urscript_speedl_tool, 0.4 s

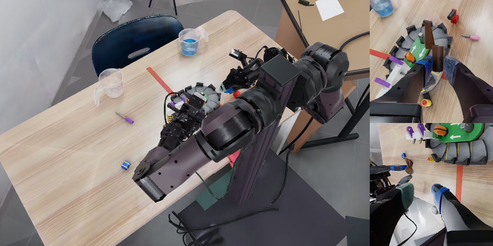R 127 911 705, -76 64 -12, 55 73 40, 22. L 47 946 656, 41 45 79, 83 17 -53, 14. Camera 1105, 0 85 53, 100 0 0

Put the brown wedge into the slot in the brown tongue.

speedl(in_tool([0.000, 0.000, 0.000, 0.00, 0.00, 0.00]), a=5) # right
rq_move(200) # right
speedl(in_tool([0.002, 0.030, 0.030, -0.01, 0.07, 0.03]), a=5) # left
rq_move(255) # left
